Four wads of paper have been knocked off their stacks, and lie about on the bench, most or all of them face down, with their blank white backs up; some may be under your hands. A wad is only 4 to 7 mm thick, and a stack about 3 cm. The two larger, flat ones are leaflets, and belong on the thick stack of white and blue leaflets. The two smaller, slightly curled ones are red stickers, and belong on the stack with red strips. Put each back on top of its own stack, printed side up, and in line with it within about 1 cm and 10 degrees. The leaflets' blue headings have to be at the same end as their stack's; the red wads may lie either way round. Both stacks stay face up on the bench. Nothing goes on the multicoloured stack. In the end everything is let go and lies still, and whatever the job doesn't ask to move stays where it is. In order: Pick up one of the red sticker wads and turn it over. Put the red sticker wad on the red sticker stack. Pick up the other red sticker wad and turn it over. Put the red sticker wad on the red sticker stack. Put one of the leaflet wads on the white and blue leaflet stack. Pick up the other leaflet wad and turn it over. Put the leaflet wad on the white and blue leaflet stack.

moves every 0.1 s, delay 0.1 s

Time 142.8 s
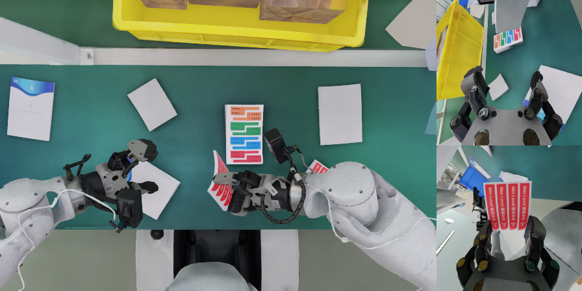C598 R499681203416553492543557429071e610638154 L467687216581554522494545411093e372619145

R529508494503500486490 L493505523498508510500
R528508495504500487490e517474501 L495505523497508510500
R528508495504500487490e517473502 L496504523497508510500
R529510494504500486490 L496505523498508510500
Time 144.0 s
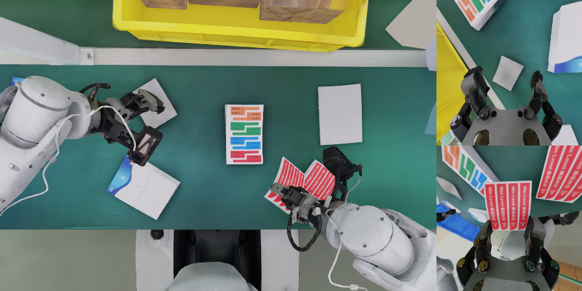C598 R532692197459591504571535439071e623618151 L462699237552585491447524419093e387618180

R525514491503500486490 L498510513503509511500
R525515491503500486490 L498510513503508510500
R523515492503500486490 L499509510504508510500
R521515492503501486490 L499510509505508511500e518486518
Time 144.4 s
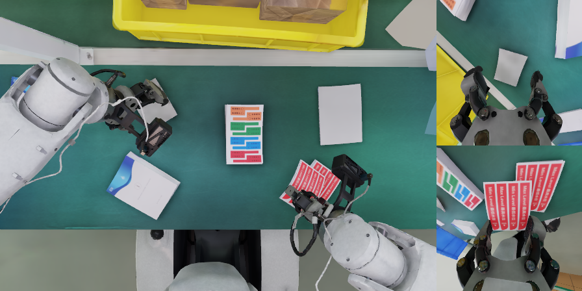C598 R543699195481598511579522442071e624614154 L461704242535593488432516428093e396613190

R516514493503501487490 L499509507505509511500e518486517
R513514493502500488490 L497508507505508511500
R508509495501500492490 L499505504503504506500
R508509495501501492490 L500504502503504505500
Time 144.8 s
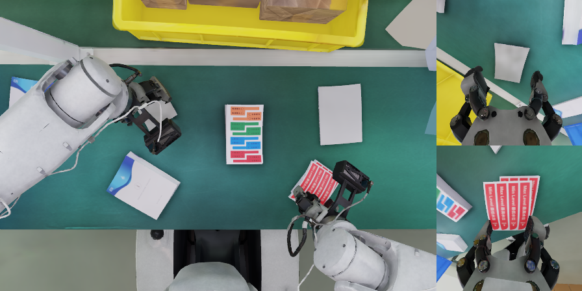C598 R549704193498599517582511443071e621615160 L461708244520598491423510437093e402609196

R509510496502501490490 L498505503505505507500e510489509
R507510493500501492490e491501520 L501504501504505506500e511486510
R506509494500501494490e492497521 L499503502504505507500
R508507499501500493490 L500503502505504507500
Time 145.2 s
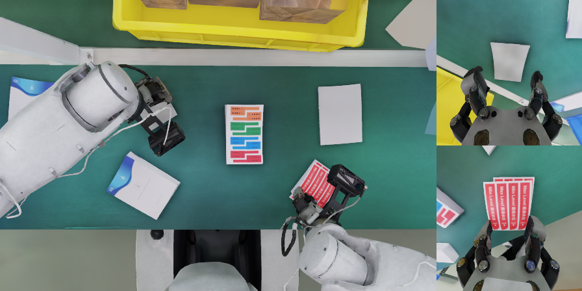C598 R551707192509598519582504444071e618618165 L460710245510599495419506442093e405606198

R507508498501501494490 L502504500505504507500
R506506497500501496490 L502502499502503503500e508490506
R506507495499501498490e496492514 L501502499502503503500e508489506
R506507497e495490516 L498503502505503506500
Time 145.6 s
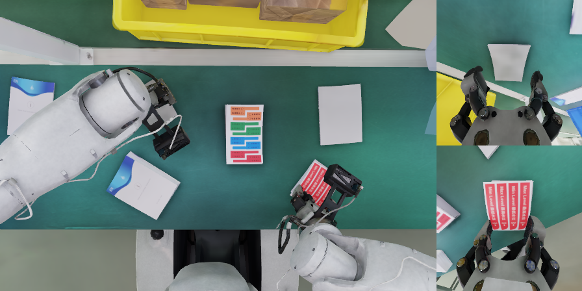C598 R551709192514597522583501444071e616619169 L460712245502600500416502446093e408605200

R507504500 L501502499503502504500
R506502499500502498490 L502501497
R506501498499502498490
R506501497 L502500499e502496502
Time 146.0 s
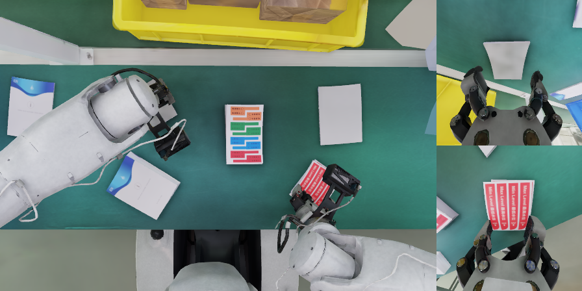C598 R551710193514597522583501445071e614617173 L459712246497600504415500448093e409604201

R506501498 L502499499e502496502
R506501498
R505501499
R503501499
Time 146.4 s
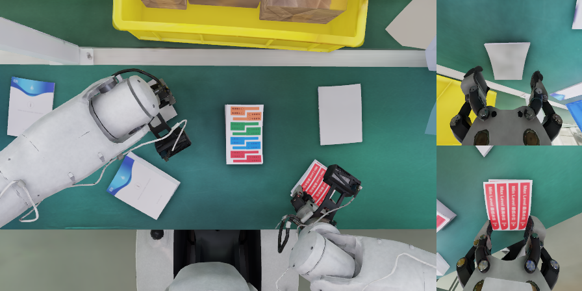C598 R552711192515597521583499444071e614616173 L460712246498600503415500448093e409603201

hold
hold
hold
hold
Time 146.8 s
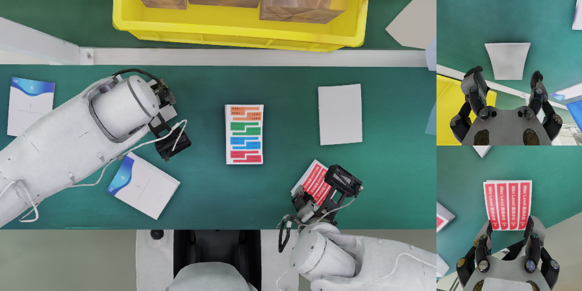C598 R553711192516597521582499443071e614616173 L460712246498600503415500448093e409603201

R501500500500500500520
R500500500500500500520
R500496500500500500516 L500507501
R500493500e498487511 L499513501e513495506
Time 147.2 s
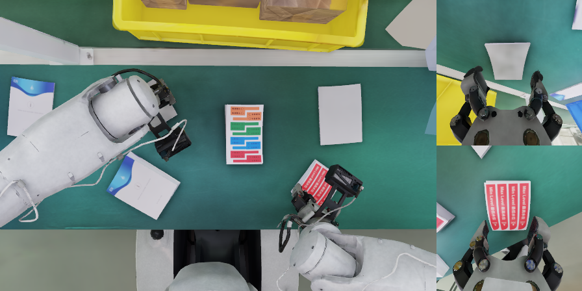C598 R553711192516597521582499443088e614616173 L460713246498600504415500448093e410603202

R500491501e497483514 L498516500e516494506
R499491502 L495513503
R498493501 L497510502
R499494500 L499506499499500500492
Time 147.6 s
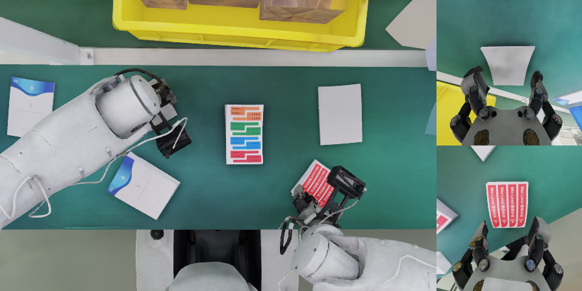C598 R553708192516597521582498443089e614612176 L460717246498600504415500448093e414602203

R499493500e497487509 L500504499499501500492e509493504
R500493501e496485512 L500502501500500500495e510490505
R499493502 L497500503501500501462
R499493501 L497500503501500501463
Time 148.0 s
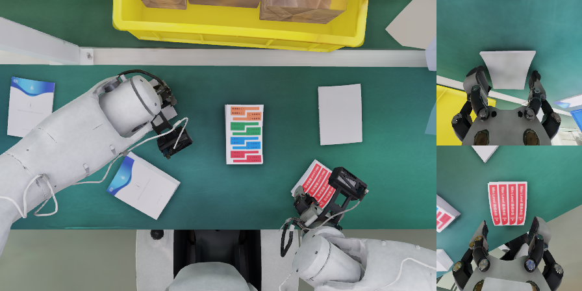C598 R553705192516597521582499443089e613608179 L460719246499600503415500448080e417601204

R499494500 L499501500500500501474
R500496500e497491506 L499501500500500500474e506494502
Re497492507 L499501500500500500474e505494502
hold
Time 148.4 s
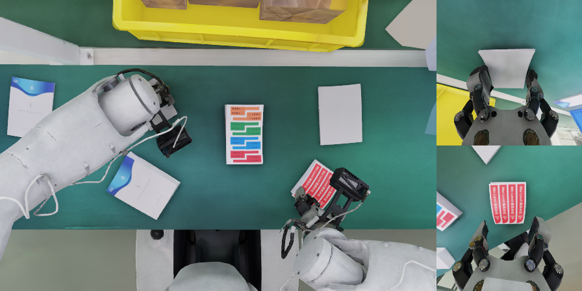C598 R553704192516597521582499443089e613606180 L460719246499600503415501447075e418599205

hold
hold
hold
hold
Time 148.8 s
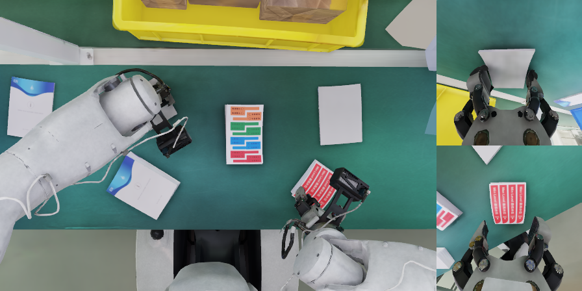C598 R553703192516596521582499443089e613605180 L460719246498600503415500448075e418599205

R498492503500501502500 L501493498499499498490
R497485505499501504500 L502484497498499496490
R493477514498503510500 L509473493496496490490
R489473521496506514500e516474480 L515468488495494486490
R488475527497507515500e512476483 L518471484495494484490e479479495
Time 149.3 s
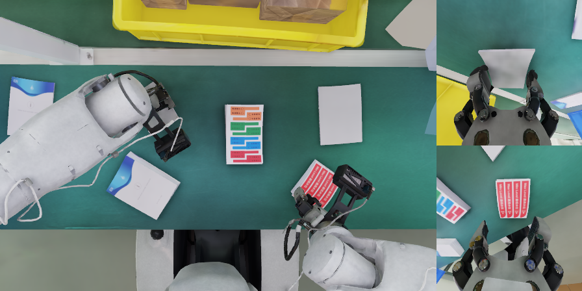C598 R550697194506599515581504441089e617600176 L462712243507600499417506445075e413595204

R488479528498506515500 L520476483494494484490e482483494
R487482524497506515506 L516482482494494485490
R486484522497507515506 L517484483494494484490
R484486519497507515506 L518486482494494484490
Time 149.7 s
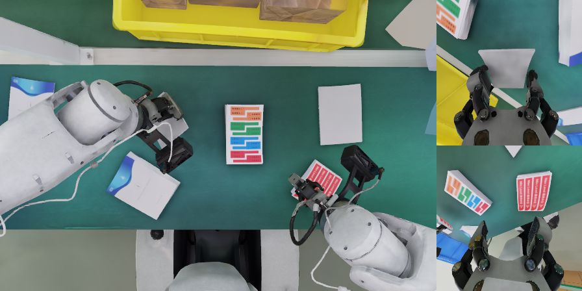C598 R543689202484598509573518434092e621594170 L470703236531595493425520437075e404591201

R482487518496506516500e501493497 L518487481494493484490
R481488516496506516500e500493500 L518488480493493484490
R481489514496506514500 L519488480493494484490
R478491509495506515500 L519489480493494485490
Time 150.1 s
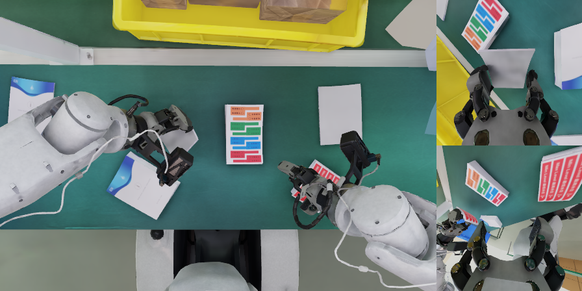C598 R535684207464593505563528427096e621593169 L477698230550586490435529430075e397592197

R476491508496506516500 L519489480493494485490
R476492503496506515500 L519489480493494484490
R476493500495505515500 L519489480493493484490
R477494498495505516500 L518489481493493484490
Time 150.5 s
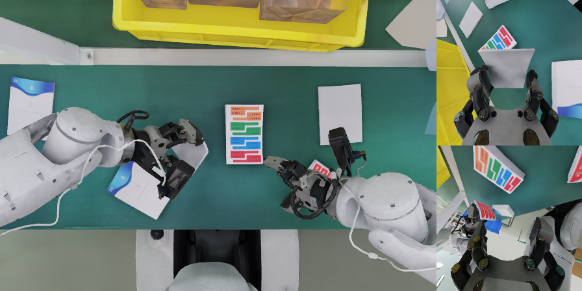C598 R523680209442581502548536420096e621594169 L486692222571570488451537421075e392597192

R477496498495506515500 L517489482493494484490
R479497496494506515500 L515490484493494484490
R480497495495505516500 L514491485493493484490e492520488
R483499495495505515500 L513492486493493485490e493521488
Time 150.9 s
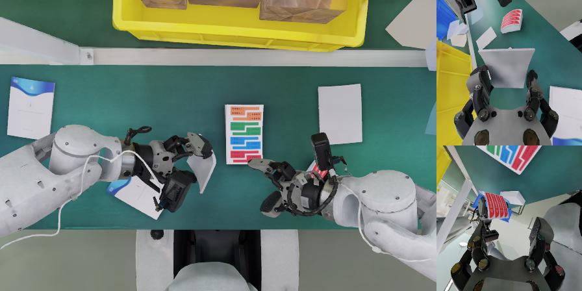C598 R513677208424565501532539414096e621598170 L492687216586550490467540414075e389603188

R485500495495505514500 L512492488493493485490
R492501497496503509500e500512497 L507495493496496491490
R494502497496503508500e500512497 L504497495496496492490
R492500499497505511500 L506494497496495489490
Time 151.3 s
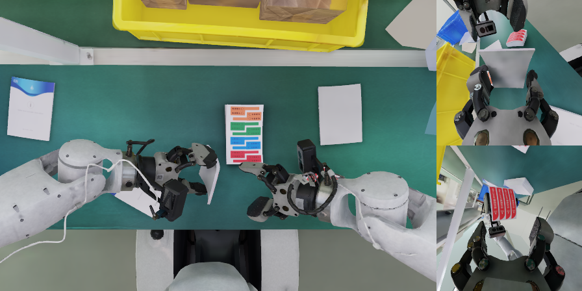C598 R508676206414551502521538410096e620602169 L496684211594534493480538410075e387610185

R493502498497504509500 L505497495496496491490
R494502498496503509500 L505497496496496491490
R494501499496504510500 L506495497495495489490
R495503499496504509500 L505497497495495490490
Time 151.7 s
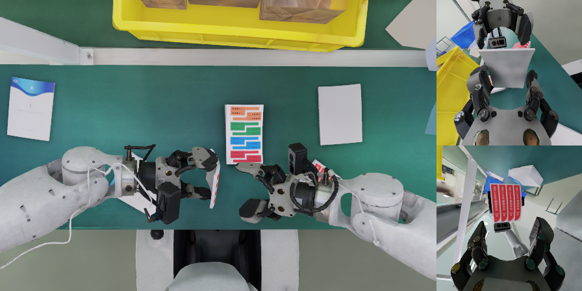C598 R504675206407537505510536407096e620606170 L498682210598519497491536407075e388614183

R494502498496503509500 L505497497496496490490
R494502499497503509500 L505497497496496490490
R497503499498502505500 L503499498497497495490
R500503500
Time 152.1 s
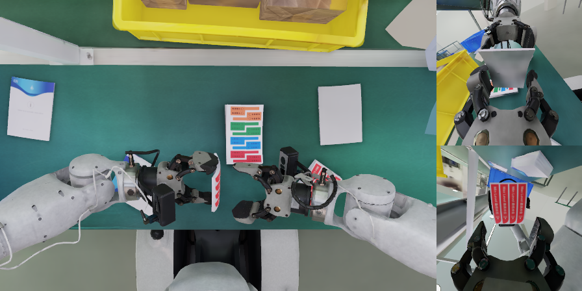C598 R502676205404526507501532405096e618609171 L499681208600506502500531405075e389619181

L501499502
L501499502
L501499502
hold
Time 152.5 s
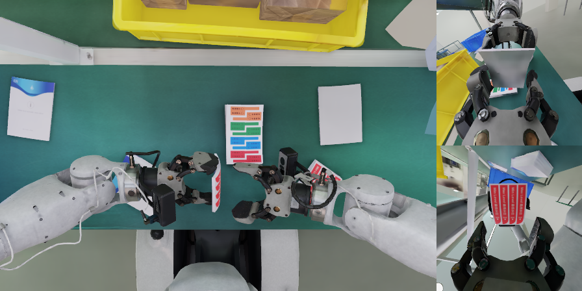C598 R502676205404525507501531405096e618610171 L499681208600506503501531405075e389620181

hold
hold
hold
R492498501
R484497502500499501500
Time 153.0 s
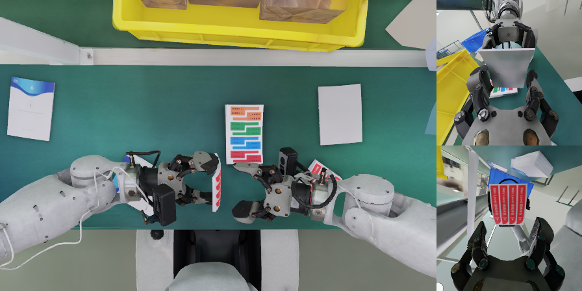C598 R502676205404525507501531405096e618610171 L500681209600506503501531405075e389620181

R483497500
R486500500
R492501500500500500491
R497500500500500500491
